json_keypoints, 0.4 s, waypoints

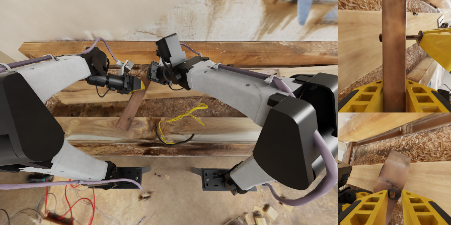R 407 87 151, 48 58 -66, 15 -80 -59, 17. L 362 140 125, 18 -78 -60, -20 -63 75, 21. Camera 58 7 553, 40 1 -92, 1 -100 -1
{"right": {"points": [349.6, 17.6, 230.1, 403.8, 101.8, 161.5, 409.5, 72.3, 139.7]}, "left": {"points": [339.5, 233.2, 197.0, 357.6, 127.1, 140.2, 365.6, 152.7, 109.6]}}

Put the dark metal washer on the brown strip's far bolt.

{"right": {"points": [351.5, 19.4, 231.9, 406.2, 101.8, 162.0, 411.1, 76.4, 143.2]}, "left": {"points": [339.6, 232.9, 196.1, 359.2, 133.1, 131.7, 363.1, 145.6, 116.6]}}
